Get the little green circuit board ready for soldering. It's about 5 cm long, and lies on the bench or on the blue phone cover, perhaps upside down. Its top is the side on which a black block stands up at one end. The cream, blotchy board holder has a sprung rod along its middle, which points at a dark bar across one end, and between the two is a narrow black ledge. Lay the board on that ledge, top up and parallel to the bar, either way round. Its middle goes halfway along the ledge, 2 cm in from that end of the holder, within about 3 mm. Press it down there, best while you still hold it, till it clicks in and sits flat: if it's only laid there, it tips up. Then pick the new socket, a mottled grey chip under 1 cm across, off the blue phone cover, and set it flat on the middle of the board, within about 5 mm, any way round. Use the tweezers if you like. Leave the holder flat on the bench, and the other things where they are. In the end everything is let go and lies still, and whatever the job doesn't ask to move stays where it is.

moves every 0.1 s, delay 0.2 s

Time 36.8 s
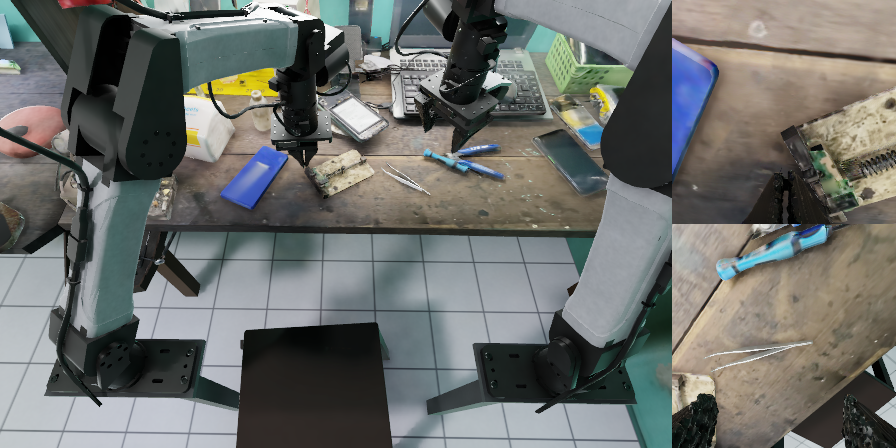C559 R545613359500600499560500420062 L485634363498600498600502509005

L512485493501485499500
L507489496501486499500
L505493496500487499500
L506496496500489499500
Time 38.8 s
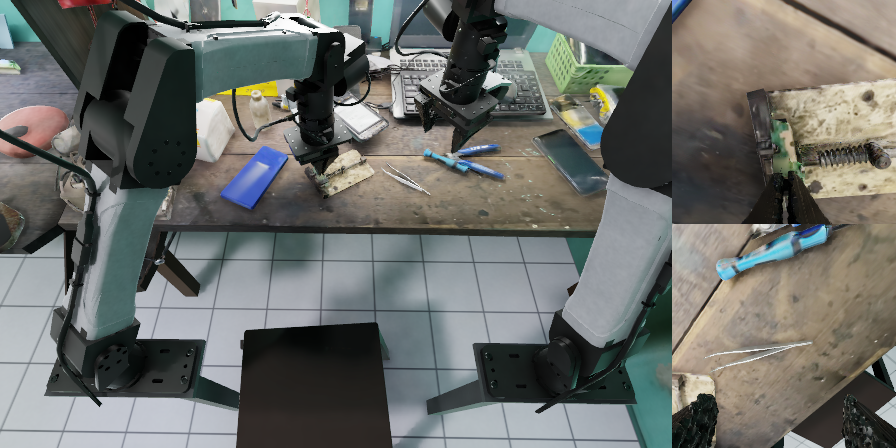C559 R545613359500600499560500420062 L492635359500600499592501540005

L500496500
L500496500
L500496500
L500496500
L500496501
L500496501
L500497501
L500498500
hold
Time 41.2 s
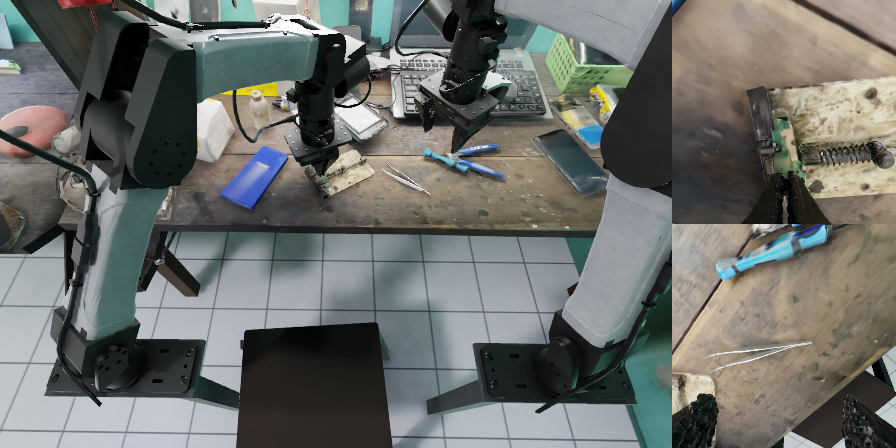C559 R545613359500600499560500420062 L492635359500600499592501540005

L500508501
L500506501
L500505501
L499505500
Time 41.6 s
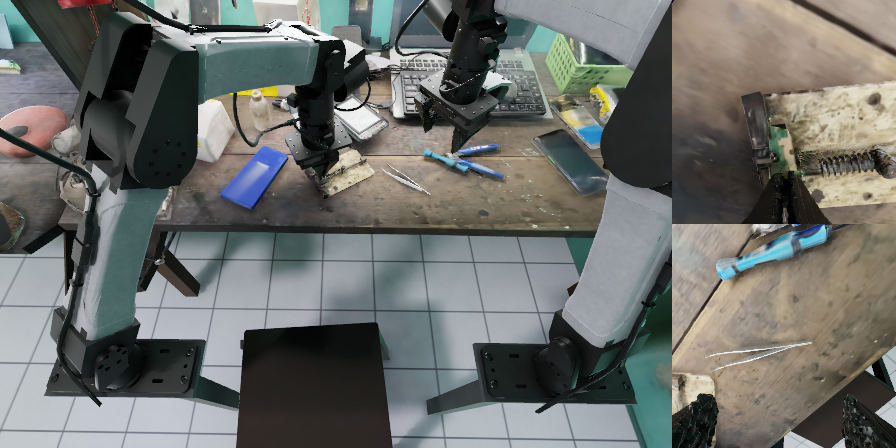C559 R545613359500600499560500420062 L493637359500600499592500540005

L499505500
L499505500
L499504500
L499504500
L499504499
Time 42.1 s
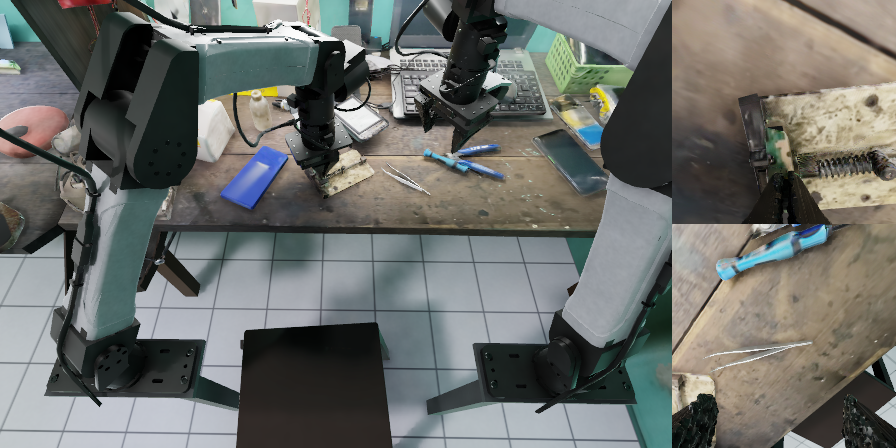C559 R545613359500600499560500420062 L493637359501600500592500540005

L499504499
L499504499
L499503500
L500503500
L500503500
L499503500
L500503500
L500502500
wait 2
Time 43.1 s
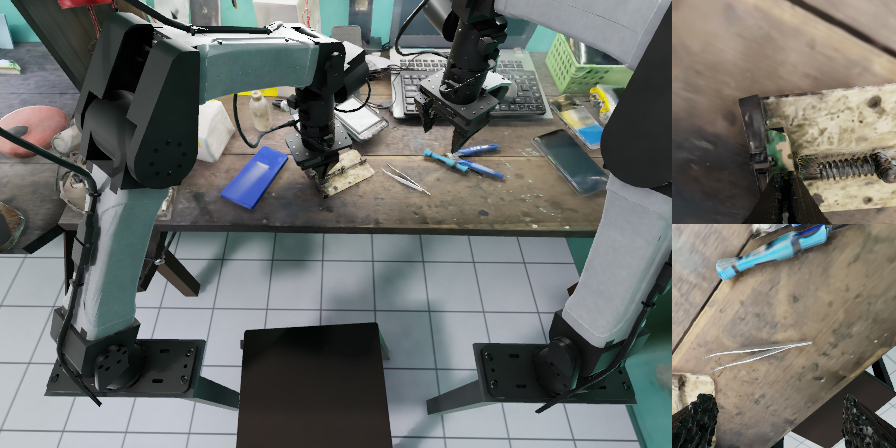C559 R545613359500600499560500420062 L493638359500600499592500540005

hold
L500499500500500500514
L500498500
L500498500500500500508
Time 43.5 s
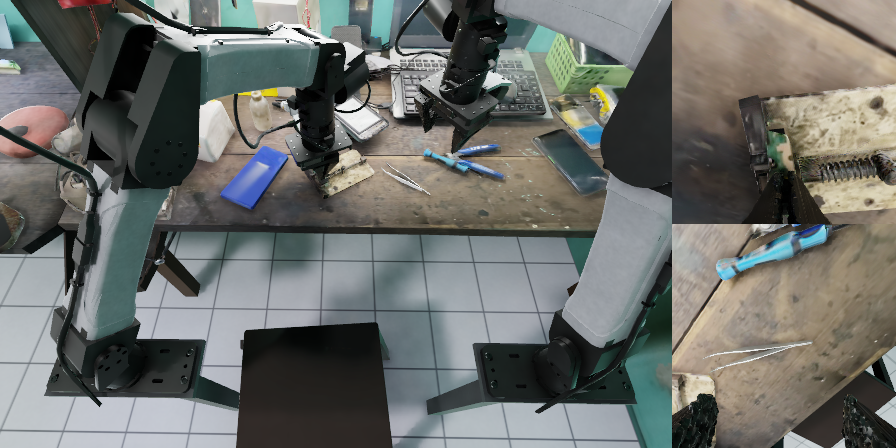C559 R545613359500600499560500420062 L493638359500600499592500540009

hold
hold
hold
hold
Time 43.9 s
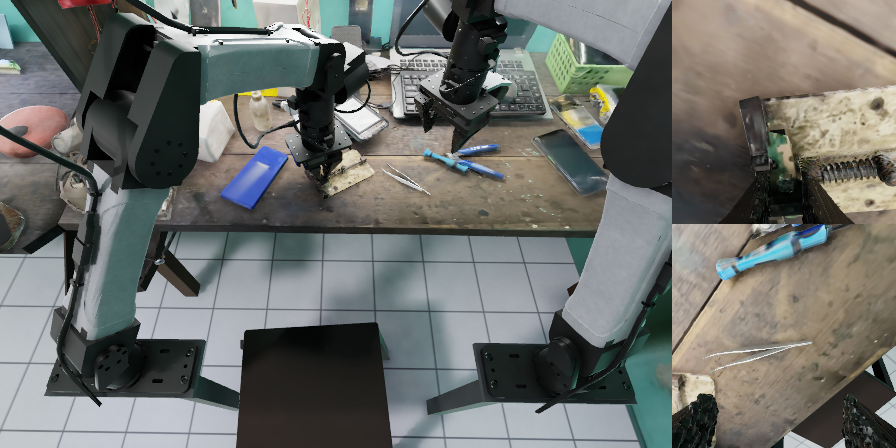C559 R545613359500600499560500420062 L493638359500600499592500540018

L500481500
L500463500
L489447496500500500528
L476440489499500501528
L474453485498500502514
L481458490
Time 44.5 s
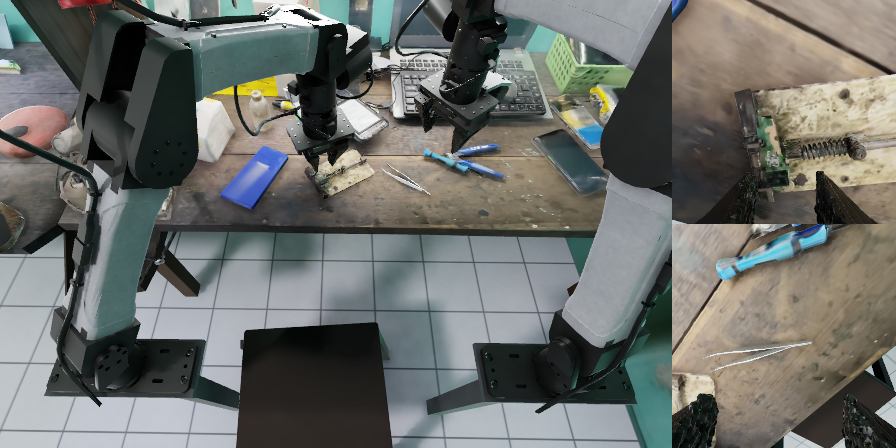C559 R545613359500600499560500420062 L493631360500600500592500540038

L488468495
L492476497
L494477498502501498500
L494477499503501498500
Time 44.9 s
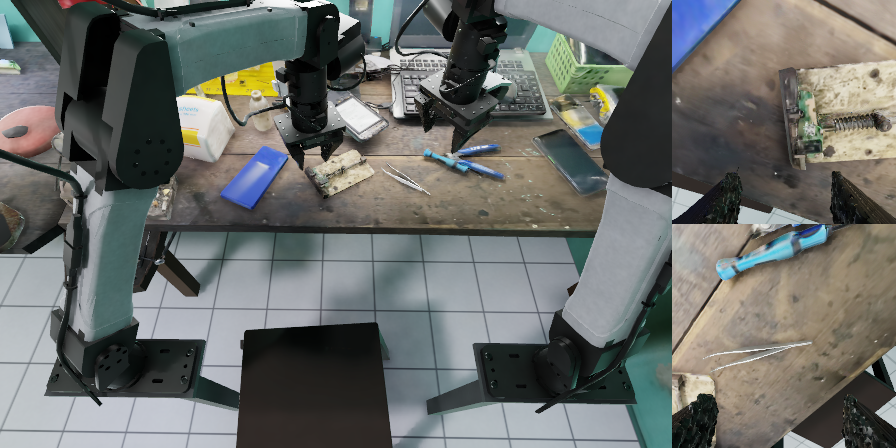C559 R545613359500600499560500420062 L489626357498600497591503540045

L495479500503501498500
L497484500502501498500
L498493500
hold
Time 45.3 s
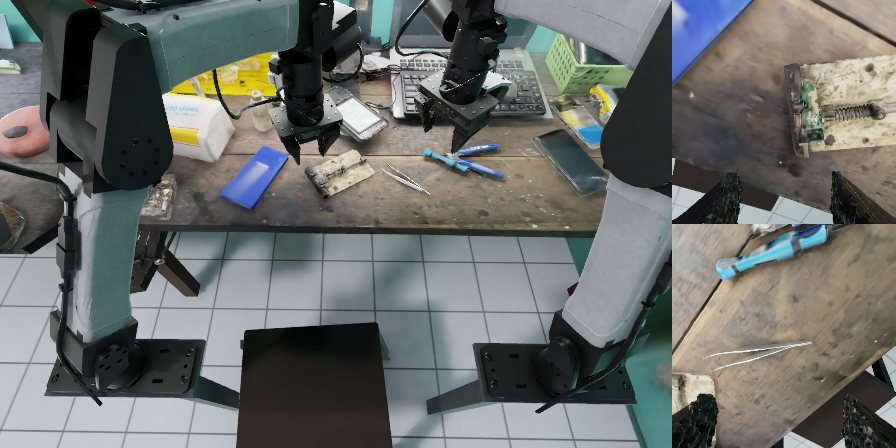C559 R545613359500600499560500420062 L488621357500600499592501540045

L501503501
L502503501
L502503501
L502502501
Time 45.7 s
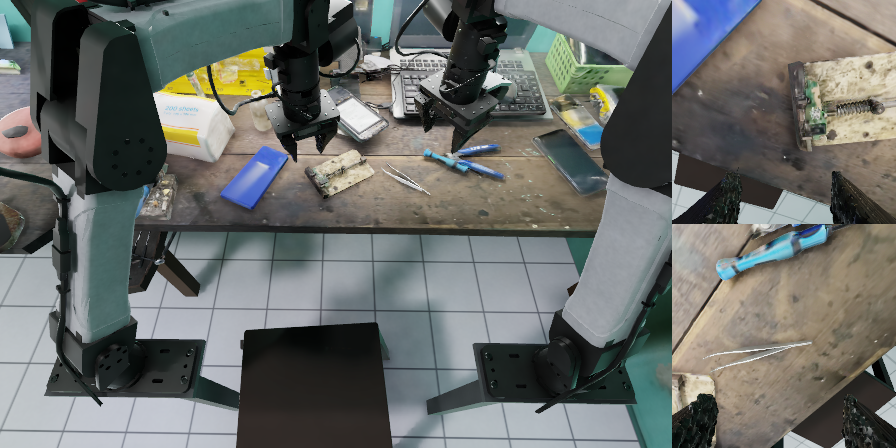C559 R545613359500600499560500420062 L487619357500600499592501539045

L501502501
L501502501
L501503501
L501503501
L501503501
L501503501
L501503501
L501503501
L501502501
L501502501
L501502501
L501503501
L500503500
L500503500
L500502501
L500502501
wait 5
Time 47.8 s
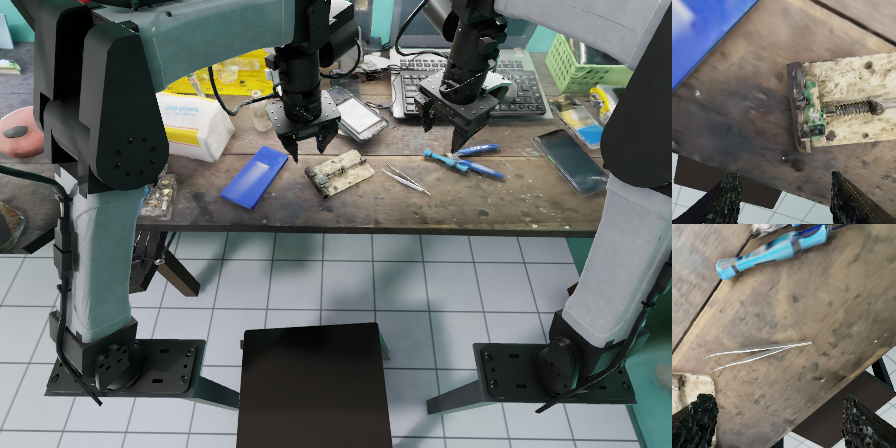C559 R545613359500600499560500420062 L488620357500600499592501539045

hold
hold
hold
hold
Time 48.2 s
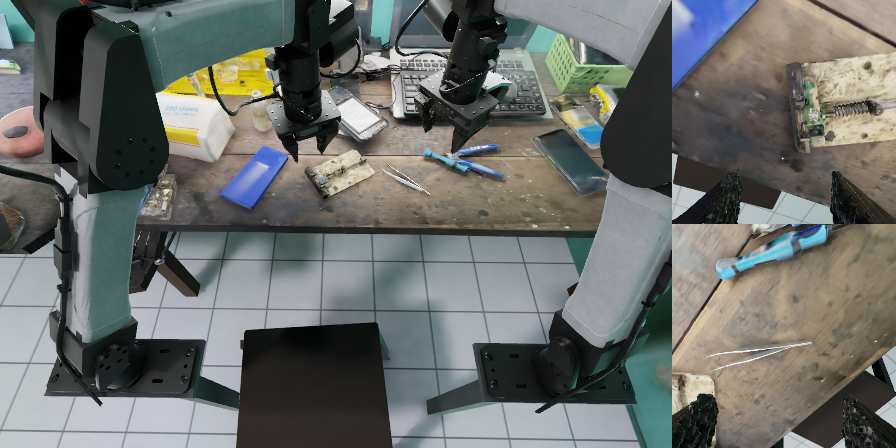C559 R545613359500600499560500420062 L488620357500600499592501539045

hold
hold
hold
hold
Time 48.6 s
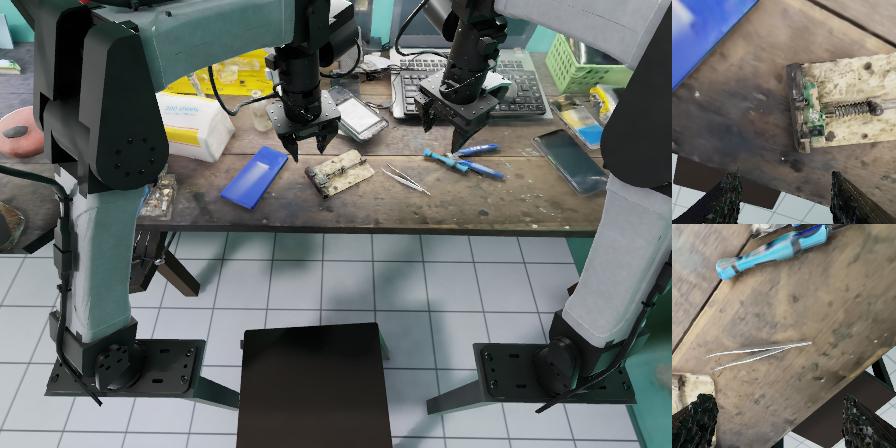C559 R545613359500600499560500420062 L488620357500600499592501539045

hold
hold
hold
hold
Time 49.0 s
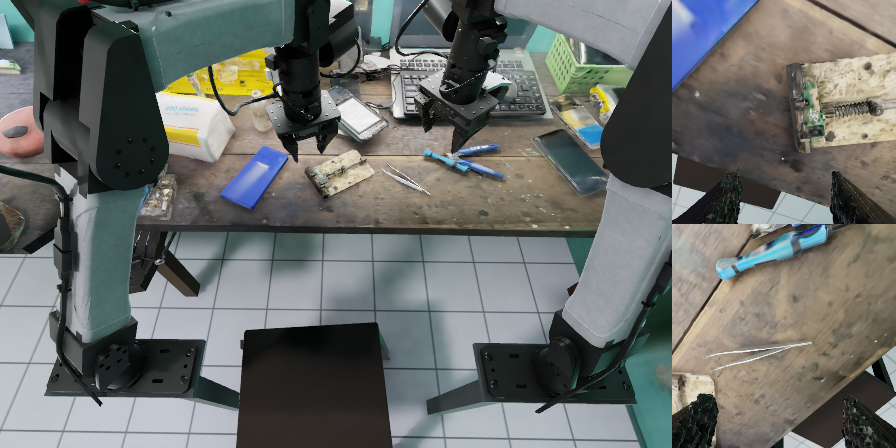C559 R545613359500600499560500420062 L488620357500600499592501539045

done
